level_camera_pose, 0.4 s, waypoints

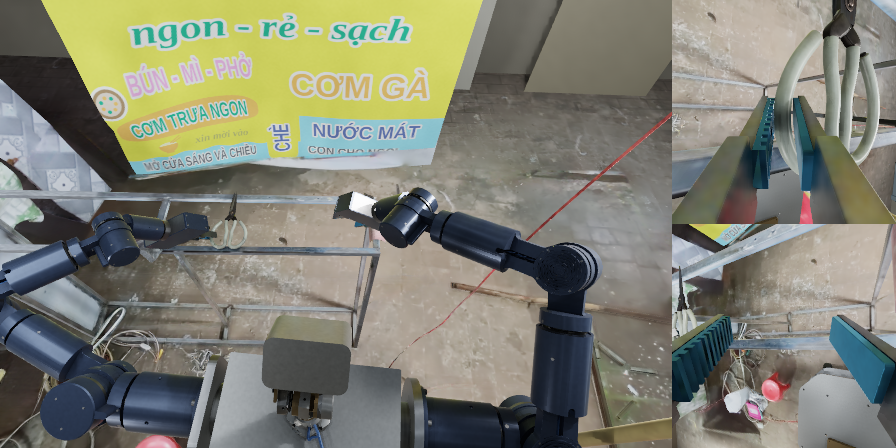R 46 904 564, -44 82 38, 87 49 -7, 60. L -341 1022 579, 49 79 36, 84 -54 6, 11. Camera 2047, 2 85 52, 100 -2 0
R512726391456582538587549493060 L415756395549579536584446506011

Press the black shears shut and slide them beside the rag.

R511726391456582537587549494060 L415759395549579536584446505030
